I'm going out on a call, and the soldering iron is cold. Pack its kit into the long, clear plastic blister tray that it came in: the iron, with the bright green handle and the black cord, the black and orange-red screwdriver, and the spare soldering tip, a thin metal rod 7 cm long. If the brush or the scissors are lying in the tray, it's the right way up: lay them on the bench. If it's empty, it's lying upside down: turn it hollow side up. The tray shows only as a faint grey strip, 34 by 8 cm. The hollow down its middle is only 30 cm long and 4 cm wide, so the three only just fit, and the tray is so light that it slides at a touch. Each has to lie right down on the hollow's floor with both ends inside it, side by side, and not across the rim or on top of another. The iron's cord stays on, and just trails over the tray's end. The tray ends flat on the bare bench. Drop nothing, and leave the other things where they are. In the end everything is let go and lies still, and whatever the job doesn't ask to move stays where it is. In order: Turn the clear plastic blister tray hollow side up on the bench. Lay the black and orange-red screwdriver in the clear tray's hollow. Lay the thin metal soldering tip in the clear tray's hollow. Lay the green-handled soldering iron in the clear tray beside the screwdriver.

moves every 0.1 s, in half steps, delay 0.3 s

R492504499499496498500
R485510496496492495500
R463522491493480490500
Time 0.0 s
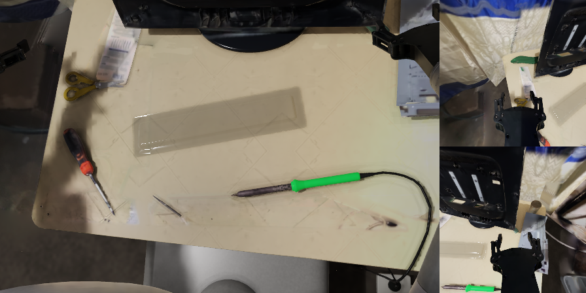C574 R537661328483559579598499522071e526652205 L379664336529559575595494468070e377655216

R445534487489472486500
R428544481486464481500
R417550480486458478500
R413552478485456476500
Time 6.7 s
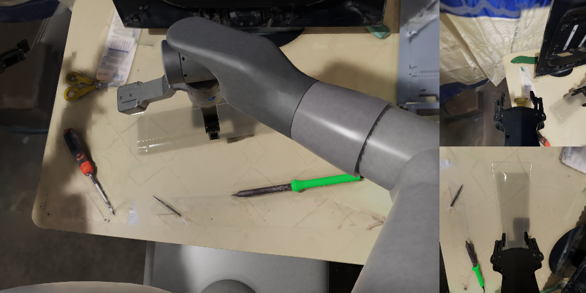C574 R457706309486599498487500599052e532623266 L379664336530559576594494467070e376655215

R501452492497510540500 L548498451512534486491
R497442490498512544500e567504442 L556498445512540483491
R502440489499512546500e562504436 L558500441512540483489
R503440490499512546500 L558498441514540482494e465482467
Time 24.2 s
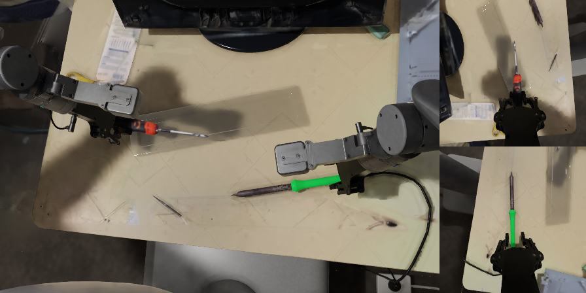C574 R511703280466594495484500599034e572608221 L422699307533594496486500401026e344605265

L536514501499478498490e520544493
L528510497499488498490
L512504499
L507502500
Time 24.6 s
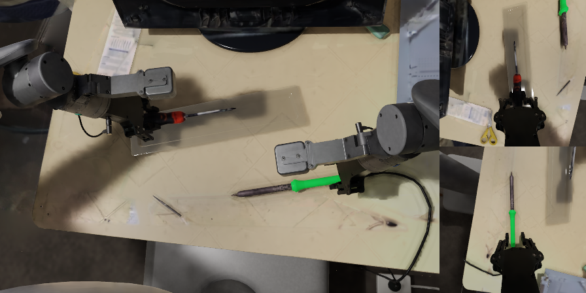C574 R511703280466594495484500599034e572608221 L433702309534594505512500401026e348613265

hold
hold
L500508500
L498516501
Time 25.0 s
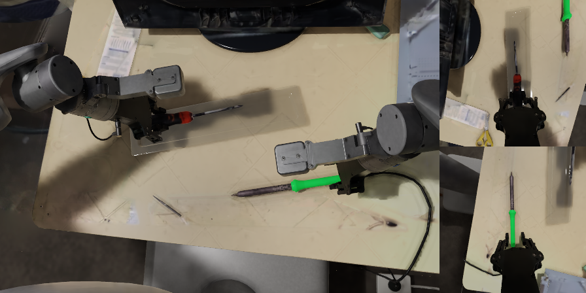C574 R511703280466594495484500599034e572608221 L435703308533594506516500401026e350616265

L498522501500502497490
L497526500
L496524498
L499520498
L500512500500500500514
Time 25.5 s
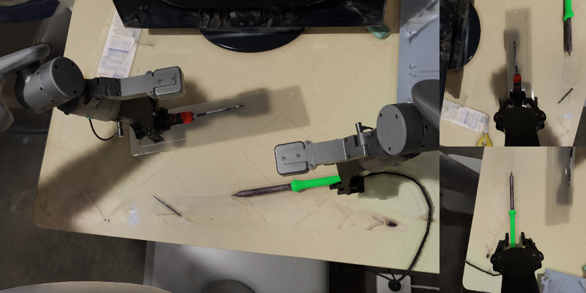C574 R511703280466594495484500599034e572608221 L435706309535594506515500401026e350617265

L499506498500500503512
L500504500501500502510
hold
hold
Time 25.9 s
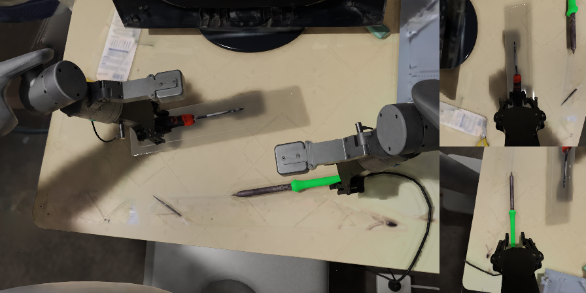C574 R511703280466594495484500599034e572608221 L435709309535594505515500401031e351618265

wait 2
L499490498
L499478498
L501452492500506500500
L501432484500512500500
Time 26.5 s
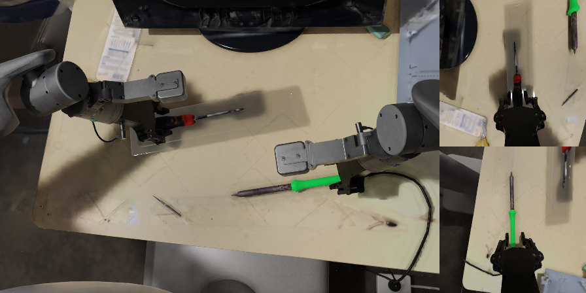C574 R511703280466594495484500599034e572608221 L435709309534594506515500401036e350618265

L499442456500528500500
L497462427500542500500
L498482411500548500500
L496494412501550502500
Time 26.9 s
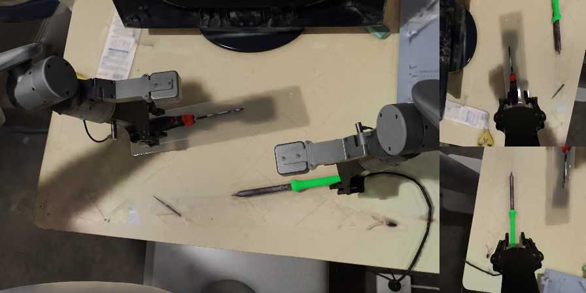C574 R511703280466594495484500599034e572608221 L435700305535594502508500400036e348614265

L496518412501550502500
L498534411500548500500e501512494
L497540420498540501500e505522494
L502540426497534500500
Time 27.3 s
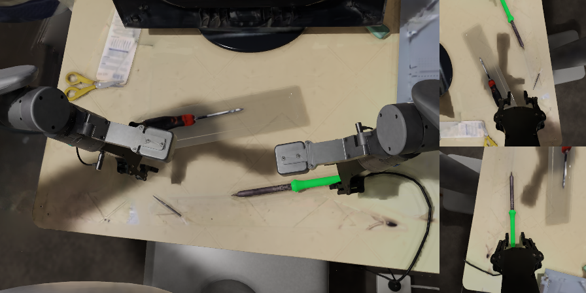C574 R511703280466594495484500599034e572608221 L434697287533594491473500404036e345608264

L501528449497524500500
L500518467498516501500
L500508487500508500500
L501502494
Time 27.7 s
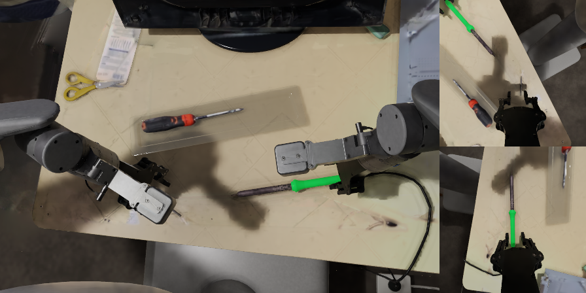C574 R511703280466594495484500599034e572608221 L434705273529594482448500415036e345610264

hold
hold
hold
L503506498500500500482
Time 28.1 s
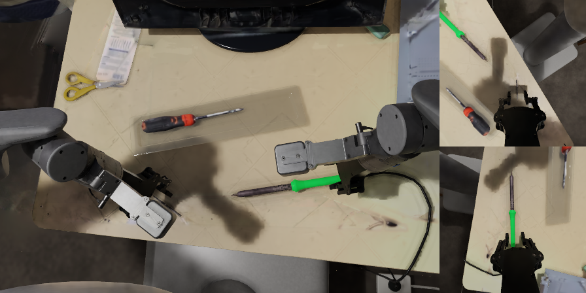C574 R511703280466594495484500599034e572608221 L434706270528594480443500418036e346611265

L505510496500500500482
L505512496500500500488
L505510496
L503508498
L502508499500500500494
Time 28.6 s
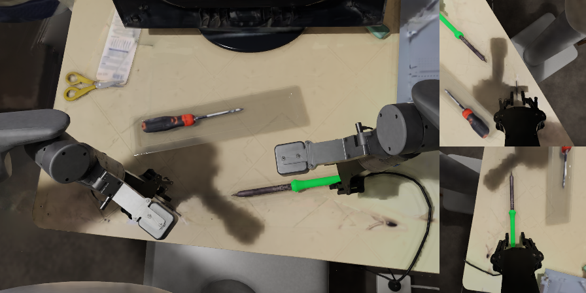C574 R511703280466594495484500599034e572608221 L435707269528594480443500418020e347612265

L502512499500500500494
L502514499
L502510499
L503510500
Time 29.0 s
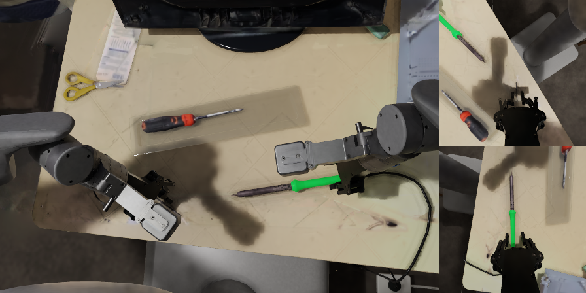C574 R511703280466594495484500599034e572608221 L435709269528594480443500418016e347613265

L501512502
L500512500
L500510500
L500510500
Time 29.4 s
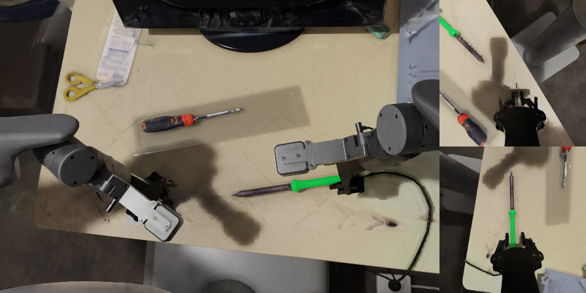C574 R511703280466594495484500599034e572608221 L435711269528594480443500418014e348614265

L500510500
L500508500
L500500500
hold
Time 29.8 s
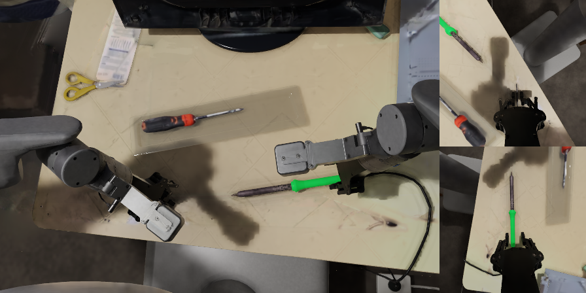C574 R511703280466594495484500599034e572608221 L435713269528594480443500418014e349615265

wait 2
L500504500500500500492
L500508500500500500492
L500506500500500500495
hold
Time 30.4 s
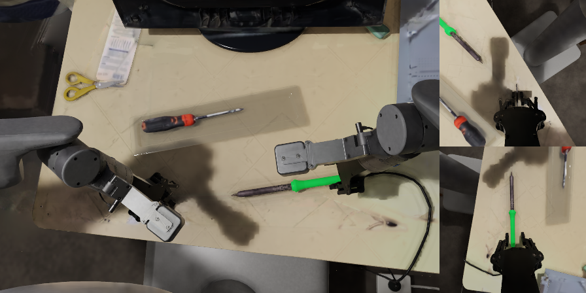C574 R511703280466594495484500599034e572608221 L435713269528594480443500418012e349615265

L504496505
L507490510
L516474518
L523460528
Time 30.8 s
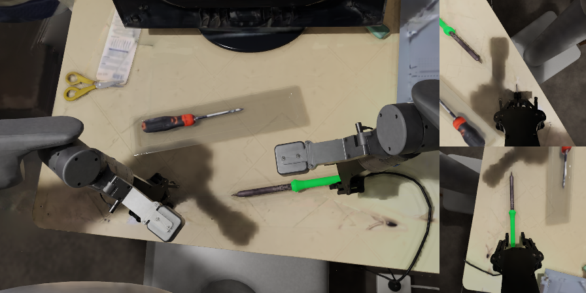C574 R511703280466594495484500599034e572608221 L436714268528594480443500418003e349615265

L522464523
L516474515
L509486508
L505492506
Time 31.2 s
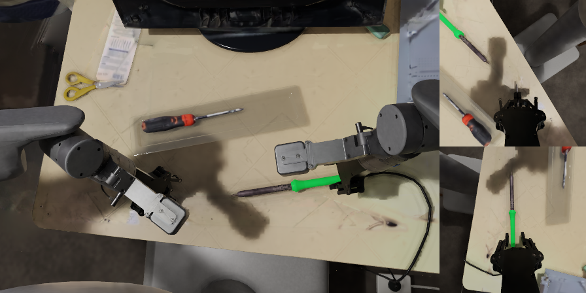C574 R511703280466594495484500599034e572608221 L438709271528594479443499418003e350614267

L502496503
L502496503
L502496503
L502496503
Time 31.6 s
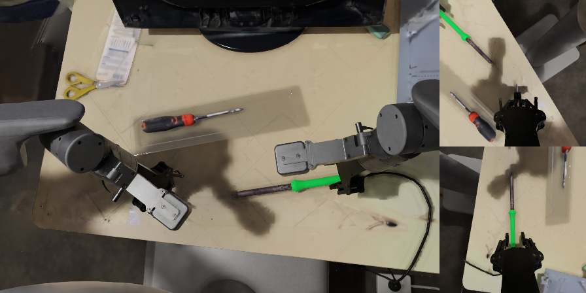C574 R511703280466594495484500599034e572608221 L439707272528594480443499418003e351613268

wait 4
R506508495499502498500 L509496508500496500500
R512518493499506498500 L516494515500492500500
R511532492499506498500 L538490537500482500500
R507540490 L554486555500474500500
R501536492 L576486570502466499500
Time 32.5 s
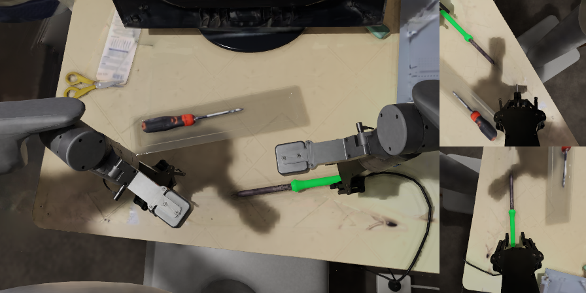C574 R511704280466594495485500599034e572608221 L441706273529594480444499417003e352614269

R499530496 L585488579502460499500
R498518497500500500466 L590492582500460500500
R498508497500500500466 L590498582500460500500
R498494497500500500478 L591506584500458500500e592548506
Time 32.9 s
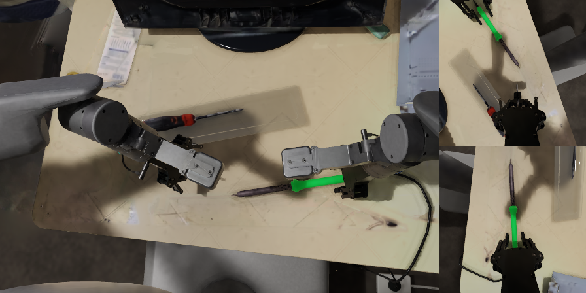C574 R513711279467594495487500599034e571610221 L453703286532594487463500407003e361617273

R498484497500500500486 L589514581500458500500e597548499
R499466498500500500486 L579518568499464498500
R500452500498500501486 L568518557499470498500
R500458503 L543516540500478500500
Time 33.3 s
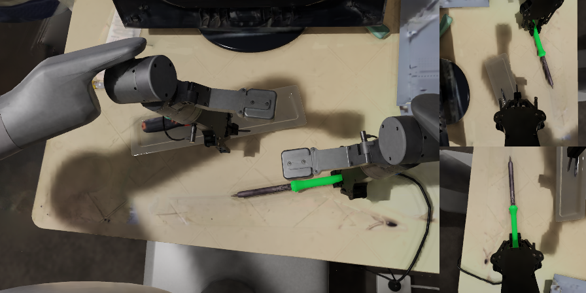C574 R513711279467594496487500599014e571610221 L471703304534594498493501400003e377625276

R500470503 L528512521498486501500
R498484501 L510510510498492501500
R500494503 L501506502
L494506499
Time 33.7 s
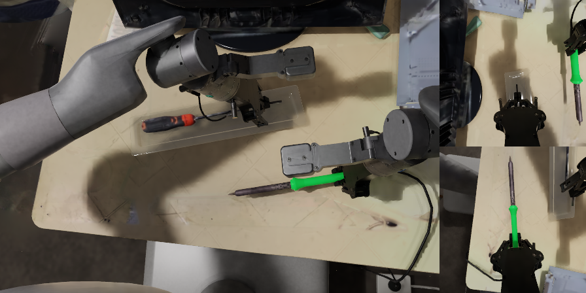C574 R513704279466594495487501599014e573606220 L484705314534594505511501401003e392629275

L496504501
L497504500
L497504500
L497504500
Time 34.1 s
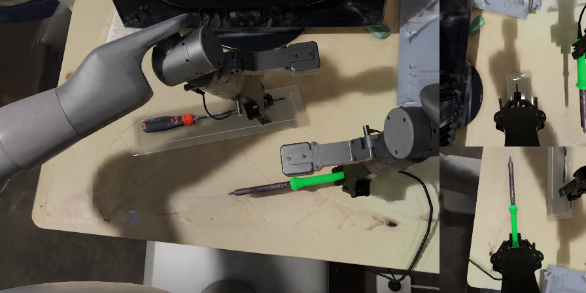C574 R513703279466594495487501599014e573606220 L485706315534594505513500401003e394630275

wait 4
L500508500
L500516500
L500524500
L500528497
L500524497
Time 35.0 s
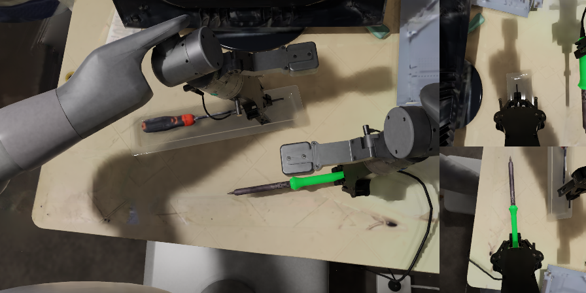C574 R513702279466594495487501599014e573606220 L484707315534594505514500401003e394630275

L500518497
L502510499500502500506
L502506499500502500506
L503500498500502500505
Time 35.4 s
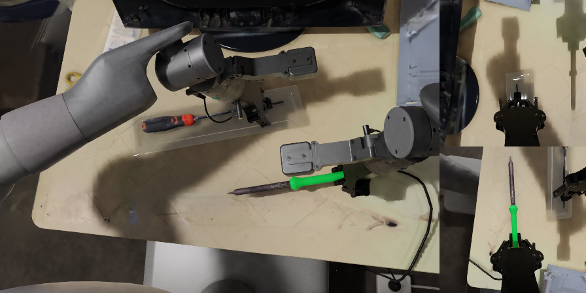C574 R513702279466594495487501599014e573606220 L484712315534594505514500401003e395631274

hold
hold
hold
L502488499500500500506
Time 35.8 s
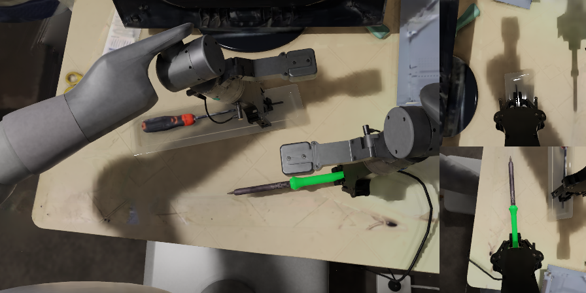C574 R513702279466594495487501599014e573606220 L484713315534594505514500401006e396631274

L500476500500500500506
L492446499502500499519
L483424498502498499516
R490498507 L446434481502492496517
R481494514 L409452463502488493509
